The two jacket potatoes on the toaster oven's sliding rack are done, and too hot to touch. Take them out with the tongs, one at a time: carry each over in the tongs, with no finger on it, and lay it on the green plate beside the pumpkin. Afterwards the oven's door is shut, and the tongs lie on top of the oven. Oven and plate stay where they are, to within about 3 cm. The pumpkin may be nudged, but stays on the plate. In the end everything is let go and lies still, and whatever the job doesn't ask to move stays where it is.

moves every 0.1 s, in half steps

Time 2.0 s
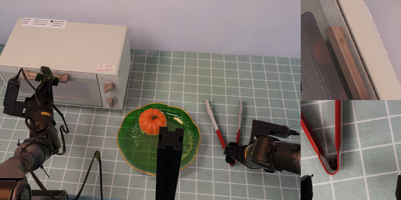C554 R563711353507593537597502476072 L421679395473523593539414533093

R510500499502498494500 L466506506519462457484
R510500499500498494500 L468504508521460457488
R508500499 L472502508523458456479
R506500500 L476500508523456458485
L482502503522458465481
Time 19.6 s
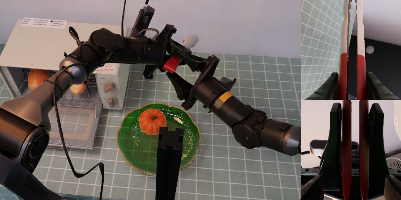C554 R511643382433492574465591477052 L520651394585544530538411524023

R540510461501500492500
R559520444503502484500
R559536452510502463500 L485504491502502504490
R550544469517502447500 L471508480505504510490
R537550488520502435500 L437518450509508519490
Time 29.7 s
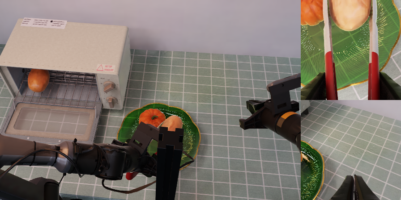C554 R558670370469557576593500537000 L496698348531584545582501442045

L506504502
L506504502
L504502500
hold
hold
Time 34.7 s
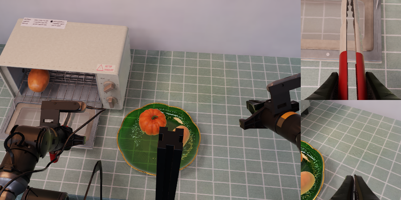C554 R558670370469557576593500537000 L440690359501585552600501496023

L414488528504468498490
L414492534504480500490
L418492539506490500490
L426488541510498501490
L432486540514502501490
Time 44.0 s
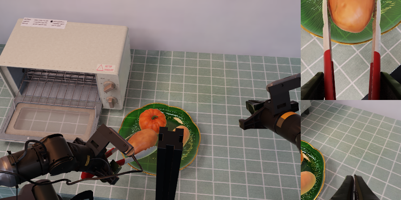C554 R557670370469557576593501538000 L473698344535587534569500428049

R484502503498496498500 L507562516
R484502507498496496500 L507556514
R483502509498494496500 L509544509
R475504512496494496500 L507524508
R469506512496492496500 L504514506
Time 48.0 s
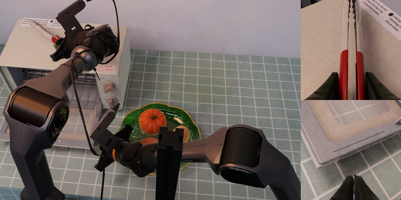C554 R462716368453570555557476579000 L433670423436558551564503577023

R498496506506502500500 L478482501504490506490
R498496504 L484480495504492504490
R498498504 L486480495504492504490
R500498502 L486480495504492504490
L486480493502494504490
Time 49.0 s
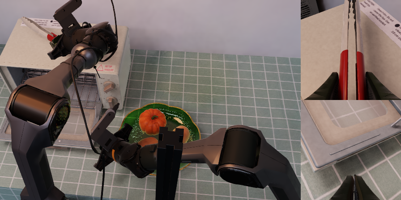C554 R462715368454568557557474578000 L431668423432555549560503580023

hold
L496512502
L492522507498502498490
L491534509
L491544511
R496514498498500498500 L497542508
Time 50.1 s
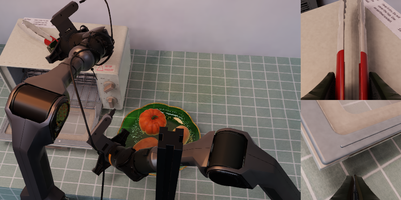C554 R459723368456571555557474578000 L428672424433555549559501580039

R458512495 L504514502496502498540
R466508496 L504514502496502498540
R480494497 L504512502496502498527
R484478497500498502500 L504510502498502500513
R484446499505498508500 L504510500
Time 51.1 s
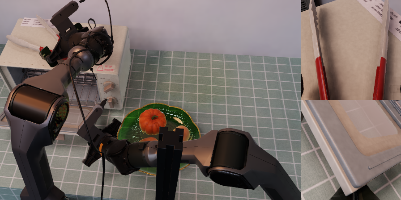C554 R454710372453565560558471577000 L429671424434556551560499580091

R484380561515498519500 L453408479523496486500
R486388569515496517500 L420410475521490485500
R489400575517496517500 L406420472519488487500
R493412579515496517500 L406428474519488489500
R494430569513496515500 L431442480515492491500
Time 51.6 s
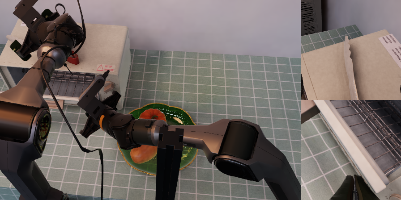C554 R453694387448555566561470573000 L412657419435555551552484584091

R496442560511496511500 L453454487512494495500
R492458529507492508500 L478468493508498497500
R488474501504490504500 L494476498508500499500
R502486472500488500500 L500478500506502500500
R519488455498488496500 L500478500506502500500
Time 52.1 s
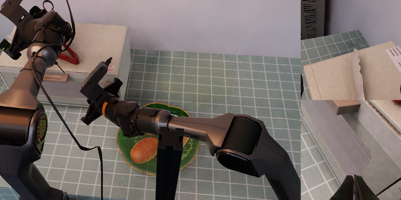C554 R454689391446551567560468573000 L408655418434556551550482584091

R542490439495490492514 L500480498506502500500
R558490434495492490507 L500480498506500500500
R560492436495492490533 L500482500
R558494440495494492528 L500488500
R541494455496494496532 L500494498
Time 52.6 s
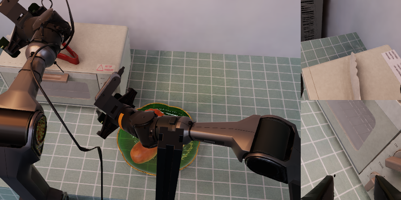C554 R466688379447557562555467577038 L408653418435554553551479584091

R530496466496496498516
R515496481498496500507
R505496488
R499494492
R498494494
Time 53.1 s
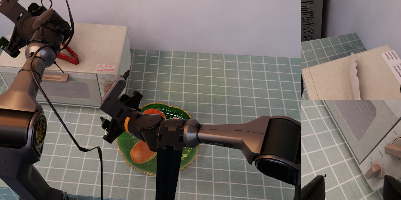C554 R469688377447558562554467578049 L408652418435554553551479584091

R498494494
R500496494
R500498496
hold
hold
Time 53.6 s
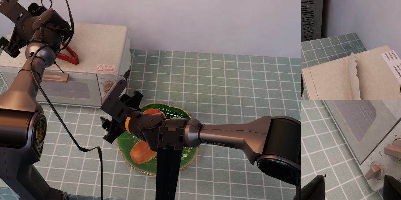C554 R469687377446558561553467578049 L408652418435554553551479584091

hold
hold
hold
hold
hold
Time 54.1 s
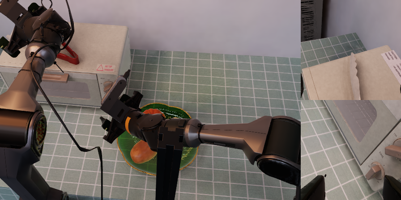C554 R469687376446558561553467578049 L408652418435554553551479584091

hold
hold
hold
hold
hold
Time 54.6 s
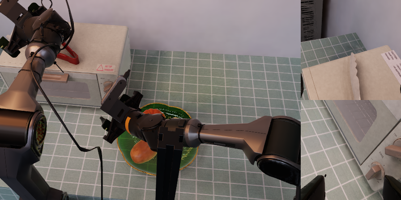C554 R469687376446558561553467578049 L408652418435554553551479584091

hold
hold
hold
hold
hold
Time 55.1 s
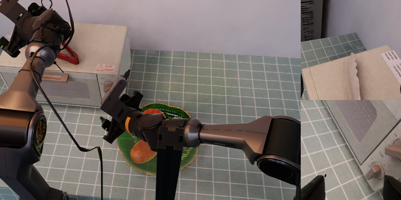C554 R469687376446558561553467578049 L408652418435554553551479584091

done
